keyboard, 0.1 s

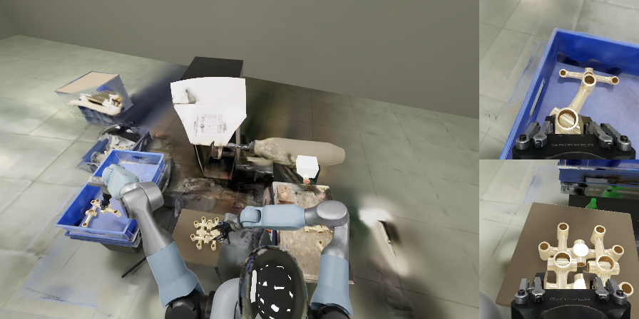R -106 1089 420, -63 78 2, 1 -2 100, 55. L -692 979 520, -53 85 -8, -16 -1 99, 34. Camera 1656, 3 74 67, 100 -3 0

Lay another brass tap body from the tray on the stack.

R> d25 r8 s1 i2 q2 l2 x1 L> d27 r5 s3 e3 x34
